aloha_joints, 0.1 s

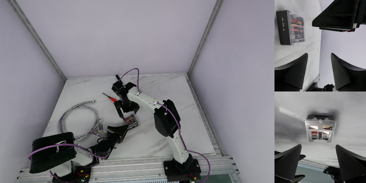R joints 42 123 111 -69 0 18, 304 -14 105, 11 10 -99, 41 -91 -4, 84. L joints -70 98 13 74 -44 -90, 209 5 109, 89 -43 -14, 7 -17 98, 57. Camera -91 -61 842, 62 -2 -78, -5 -100 -1
[-1.223, 1.705, 0.226, 1.289, -0.764, -1.571, 0.67, 0.730, 2.152, 1.938, -1.202, 0.006, 0.321, 0.99]

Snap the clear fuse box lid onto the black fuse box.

[-1.223, 1.705, 0.226, 1.288, -0.764, -1.571, 0.68, 0.731, 2.153, 1.959, -1.215, 0.010, 0.321, 1.00]
